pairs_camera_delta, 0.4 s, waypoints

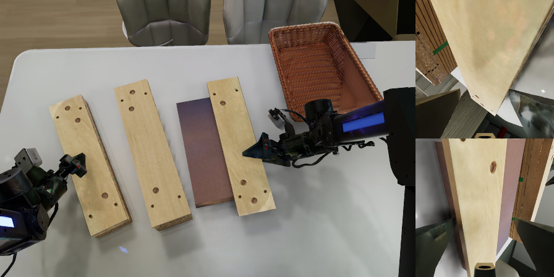R 116 46 764, -81 23 53, -58 -21 -79, 75. L -332 63 760, 13 -47 87, -73 55 40, 66. Camera 800, 0 -39 -92

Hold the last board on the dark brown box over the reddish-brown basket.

R: position x=-12 y=+4 z=+0 rotation rx=-0.8 ry=-0.7 rz=+0.4 grip=+1 | L: position x=+2 y=+3 z=+1 rotation rx=-0.8 ry=-0.2 rz=-1.0 grip=+1
